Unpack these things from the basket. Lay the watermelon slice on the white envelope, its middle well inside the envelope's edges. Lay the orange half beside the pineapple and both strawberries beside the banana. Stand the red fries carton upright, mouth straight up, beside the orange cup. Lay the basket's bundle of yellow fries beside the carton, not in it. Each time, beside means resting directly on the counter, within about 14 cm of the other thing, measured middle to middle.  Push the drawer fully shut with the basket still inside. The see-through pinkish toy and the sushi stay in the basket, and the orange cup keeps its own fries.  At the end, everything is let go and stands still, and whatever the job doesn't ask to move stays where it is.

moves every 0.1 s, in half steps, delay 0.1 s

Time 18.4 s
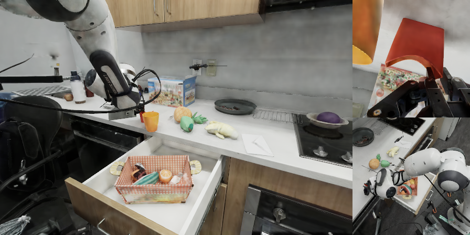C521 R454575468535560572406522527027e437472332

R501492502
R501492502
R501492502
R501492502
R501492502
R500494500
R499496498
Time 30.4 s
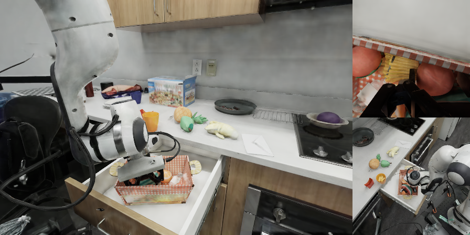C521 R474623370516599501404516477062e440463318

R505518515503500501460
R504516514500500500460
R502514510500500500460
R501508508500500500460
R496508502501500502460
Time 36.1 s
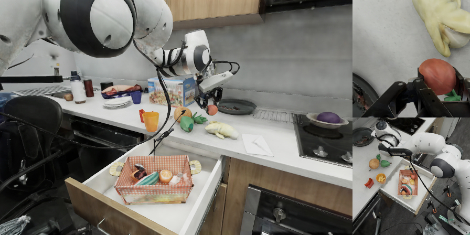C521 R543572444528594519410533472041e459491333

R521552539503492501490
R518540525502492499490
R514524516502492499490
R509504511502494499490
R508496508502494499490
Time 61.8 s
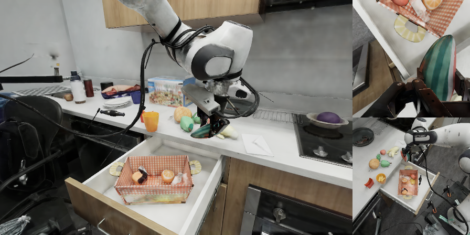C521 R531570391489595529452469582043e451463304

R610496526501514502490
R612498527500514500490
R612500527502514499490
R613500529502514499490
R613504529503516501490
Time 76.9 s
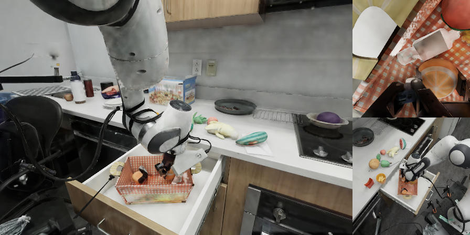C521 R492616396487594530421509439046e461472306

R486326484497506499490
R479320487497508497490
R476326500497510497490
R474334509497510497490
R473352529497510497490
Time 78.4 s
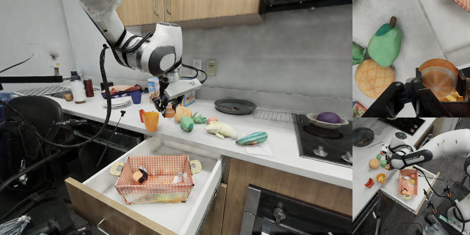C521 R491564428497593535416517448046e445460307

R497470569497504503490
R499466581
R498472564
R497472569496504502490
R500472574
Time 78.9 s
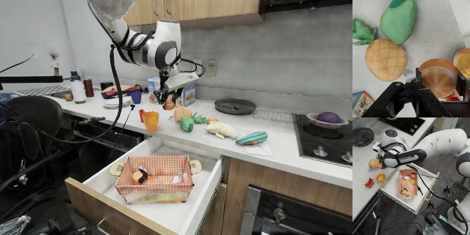C521 R491560441498593536415517450046e449466314

R500468585498506501490
R499472568
R501474572
R503474577498504501490
R504470590
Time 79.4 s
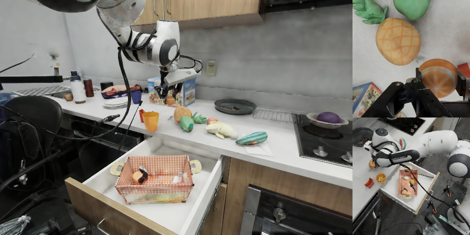C521 R492558453499593536415518451046e451472321

R501472572
R501480576501506502490
R505488581501506502490
R507492591502508499490
R505492572500506500490
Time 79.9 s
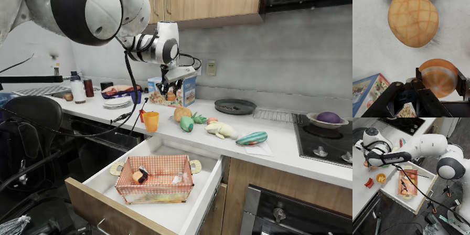C521 R492558469501593537414520454046e452483332

R504512568
R506528563
R508540564501504502490
R507556556
R506564543
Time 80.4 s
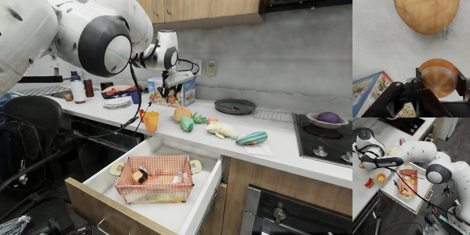C521 R492568478502593537413520454046e452495341

R506562533
R506532524
R506518519505504502490
R506508515504504500490
R506504513
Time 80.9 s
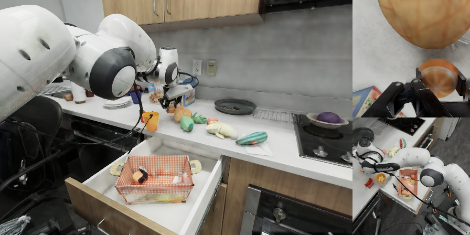C521 R492582481501593536413519454046e452505346

R505496511
R503496512
R502492510
R504492509
R504486509
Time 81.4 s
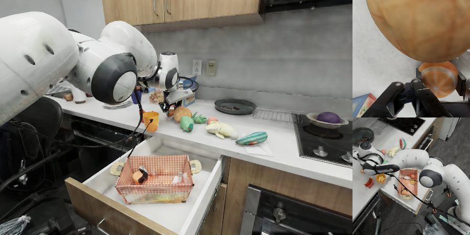C521 R493587481502593536413519454046e452508347

R504486509
R503488507
R503488507
R503490507
R503492507
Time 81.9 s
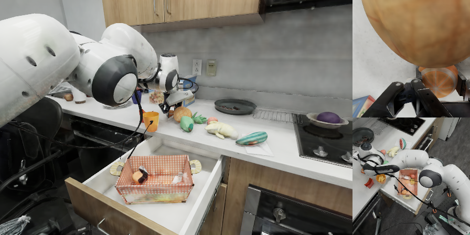C521 R493588481502593536413519455046e452508347

R502494505
R502494505
R502494505
R502494505
R502494504503502501522
R502494504503502501522
R502494504501502502522
R499492503501502502515
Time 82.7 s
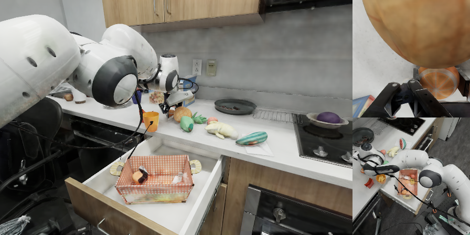C521 R493588482502593537413520455062e452509347

R499492503501502502506
R496490502
R498490501
R498490501
R498490501
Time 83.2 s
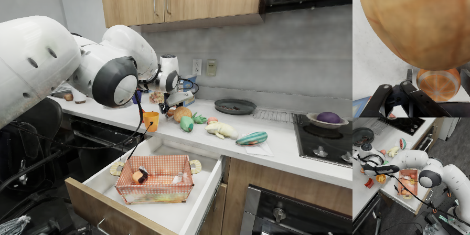C521 R493588482502593537412520456068e452509347

R498490501
R497492499
R497494499
R497496497
R497498497
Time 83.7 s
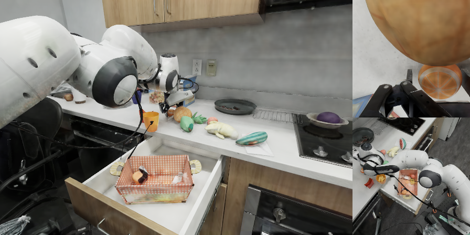C521 R493587482502593538412520456068e452509347

R497498497
R497498497
R497498497
R497498497
R497498497
R497498497
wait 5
R499476494
R499448487
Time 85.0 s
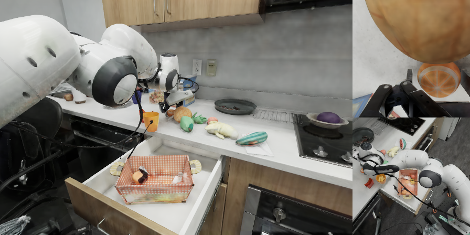C521 R493586482502593538412519457068e452507347

R499412478491494495500
R499388468485488491500
R502380440477482488490
R506380419475478483490
R508414405472476482493
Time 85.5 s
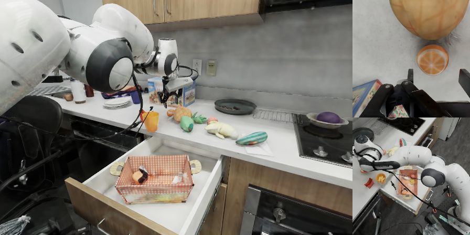C521 R492565475503596528416518448058e450497343

R512448394470476482500
R516476392472476482500
R520496391474478481500
R518506387477480482500
R517508384478482484500
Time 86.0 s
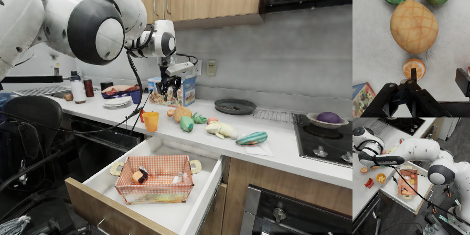C521 R492559460506599515424515437058e448485337

R514506407483486486500
R514506407484486488500
R512510403483484486500
R512514394483482486500
R511510416486484489500
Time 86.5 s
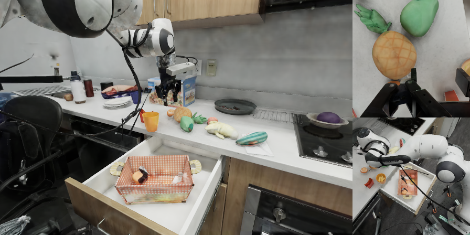C521 R493561444509599505429510430058e447476329

R511514416488484488500
R513518416488484488500
R512524407485482487500
R512518429491484489500
R513522431491484489500
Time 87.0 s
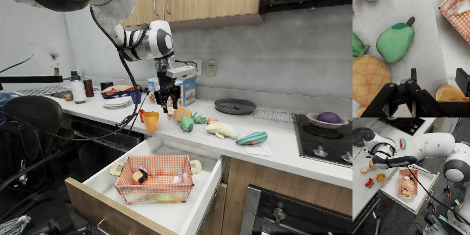C521 R493565427511599494434503425058e445469322

R512526429491484489500
R515532419490482487500
R515526439493484490500
R514530437493484490500
R515532434493482490500
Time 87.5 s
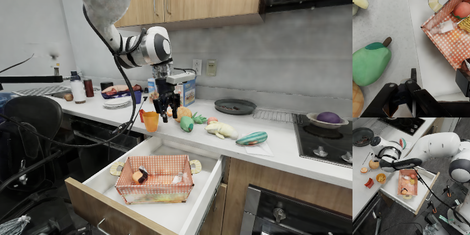C521 R493571415513598487438498422058e443465318

R515540426491482489500
R516530443493484490500
R516534443493482490500
R518538442492480491500
R519546433489478490500
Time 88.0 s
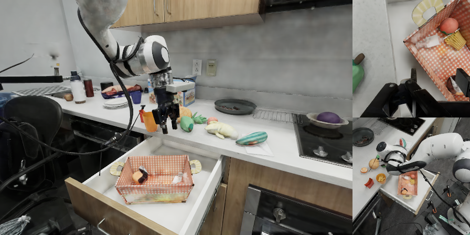C521 R494579400516596479444491418058e442463315

R518536451492482491500
R516542452492482491500
R518546451490480491500
R519556444488478492500
R518544461493482494500
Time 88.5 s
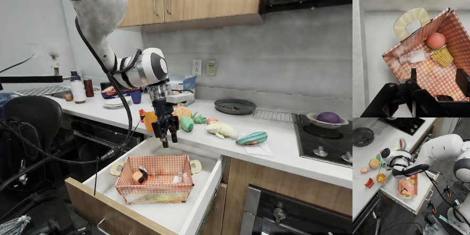C521 R494588388520593470449483416058e442462314

R517552469496484495500
R518560477498486496500
R519568479498486496500
R519568483500486496500
R518564492503488497500
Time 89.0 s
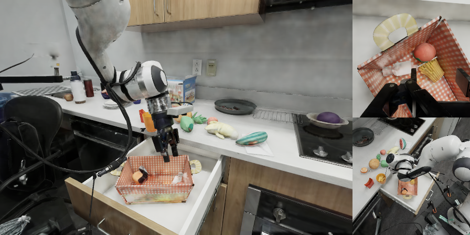C521 R495596380521592466453479414058e444463314

R516556502503490497500
R517548508505492496500
R517542514505494496500
R516538517505494496500
R516534517505494496500
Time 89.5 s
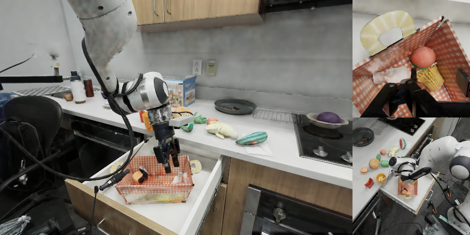C521 R496603377521591465454477414058e447466316

R515532520507494495500
R515532520507494495500
R515532520507494495500
R513526520507494495500
R512522523507494495500
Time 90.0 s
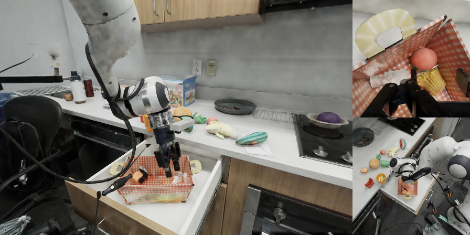C521 R497606376522591464455477414058e448467317

R512516523507494495500
R510514524507494495500
R510514524507494495500
R510514524507494495500
R509512520505496498500
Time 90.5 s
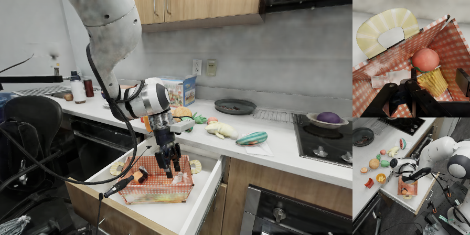C521 R497607377524591467456479413058e449467317

R506510513
R506504508
R505500507
R504498505
R502498505
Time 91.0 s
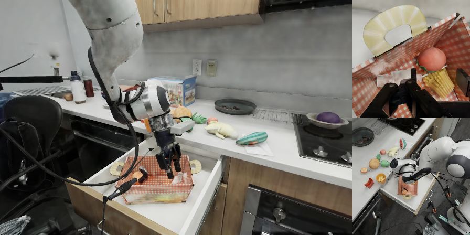C521 R498608379524592468456481412058e449468318

hold
hold
hold
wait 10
R498508495499514494500
R497516493499526487500
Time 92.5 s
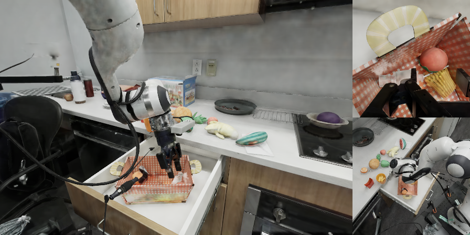C521 R498609379524591468455481413058e449469318

R498528490500532485500
R500536489501534482500
R508542488501524487500
R513546485500514491500
R513534490500506496500
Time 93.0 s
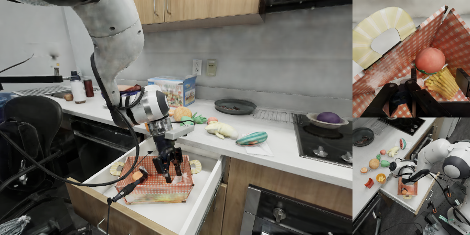C521 R497614376525589463439485422058e450471321

R513528494
R511524500
R511524500
R509526500
R507524501
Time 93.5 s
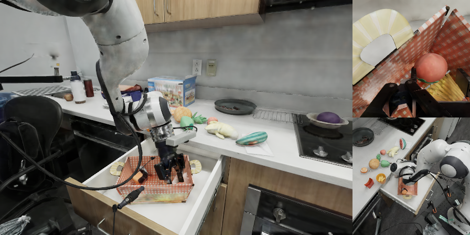C521 R499618373526588461438484423058e452474323

R505524502
R506522504
R506518504
R506516504
R505516502
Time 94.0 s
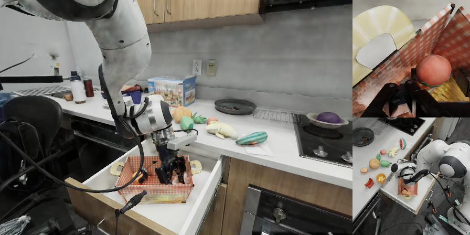C521 R500621373526588461438484423058e453475323

R505516502
R505518502
R503516503
R502514504
R502510505
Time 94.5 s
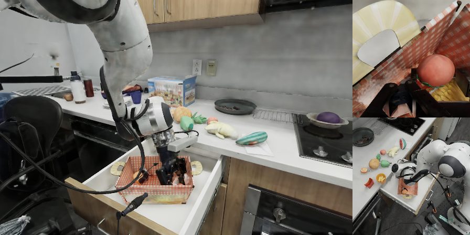C521 R500622372526588461438484423058e454476324

R502508505
R502506504504498500460
R501504502503500501460
R500502500503500501460
R497500499500500500460
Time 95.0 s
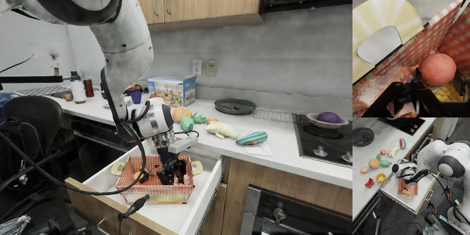C521 R501623373526589463438486423041e454476324

R497500499500500500460
R497500499500500500460
R497500497500500500460
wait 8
R495476504
R492456508
R491430510
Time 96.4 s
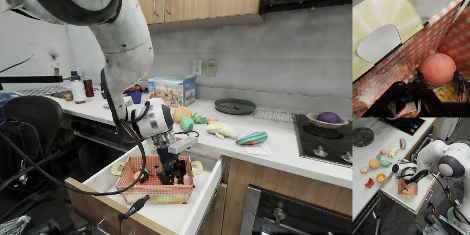C521 R501622374527589464438487422041e453474323

R491410508
R490380511
R489358516
R492348541499498507490
R495348563502496510490
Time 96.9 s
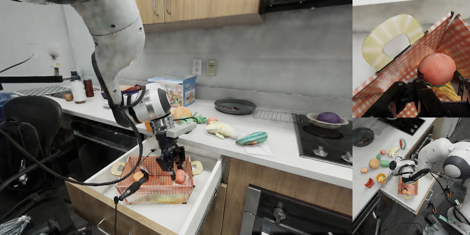C521 R500605379528589465438489422041e448469320

R503366592507494512490
R512386613508494514490
R521416607508494514490
R528436599506494515490
R531454591505494515490
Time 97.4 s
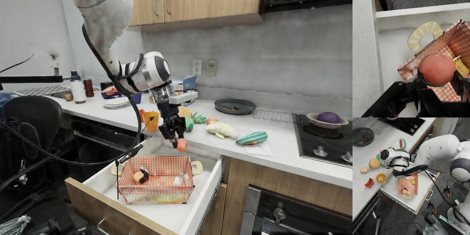C521 R505582398528592474442495419041e445466318

R522474571502496514490
R528478569503496516490
R535476570503496516490
R545468577503496516490
R535472565502496514490
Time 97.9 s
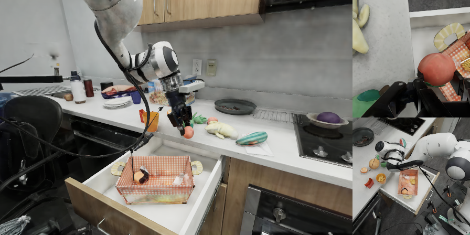C521 R513576408527594479444497417041e449470321

R539478568503496516490
R542486571505494515490
R546490574505494517490
R531496561505494515490
R516518546502496514490
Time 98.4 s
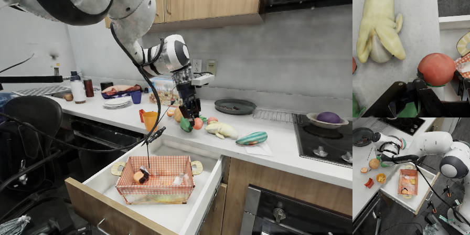C521 R522573417525595483446499416041e453476325

R501534532499498513490
R493542525497498512490
R490532522498498510490
R492526521498496510490
R493520518499496507490
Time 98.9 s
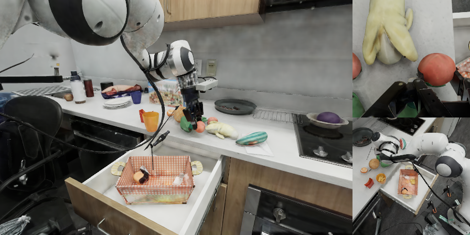C521 R523580419522596483446497416041e456481328

R495516518499498507490
R496512517500498504490
R497512519
R497514519
R499512518
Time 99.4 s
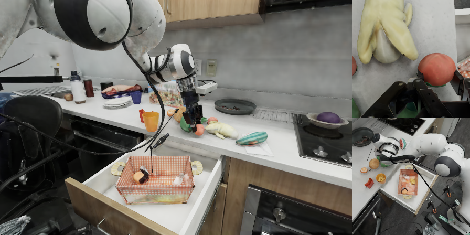C521 R522583419522596482446497416041e457483328

R499512518
R500512515
R500508515
R500506515
R502504514
